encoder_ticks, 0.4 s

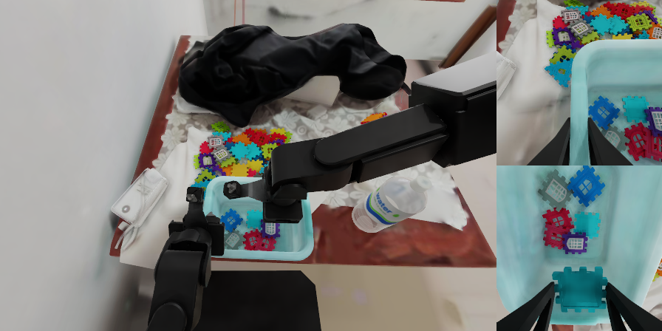R joints -70 23 113 -116 -62 -13 71, 374 -40 149, 0 1 -100, 100 -2 0, 52. L joints -28 -3 -24 122 -11 19 -51, 362 114 120, 70 -3 -71, -4 -100 0, 16. Torso joints 0. Base. Camera 216 25 609, 50 -1 -87, 0 -100 1
1255,2304,3336,730,1338,1904,2857,52,1735,2017,1777,3434,1928,2266,1469,16,0,0,0,2048

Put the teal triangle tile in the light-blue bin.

1332,2293,3371,798,1407,1910,2814,48,1735,2017,1777,3434,1928,2266,1469,11,0,0,0,2048
